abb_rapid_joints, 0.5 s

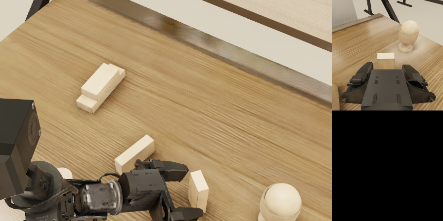R joints 27 9 63 -105 60 163, 261 -25 44, 70 -59 -41, -65 -76 -1, 50. Camera 3 -154 576, 53 32 -79, 53 -85 0
MoveAbsJ [27.4,9.2,63.5,-104.7,59.7,162.5], vmax, fine, tool0;
g_MoveTo 50.1;

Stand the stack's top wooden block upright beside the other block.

MoveAbsJ [27.9,-3.1,62.1,-96.3,57.4,146.5], vmax, fine, tool0;
g_MoveTo 51.0;
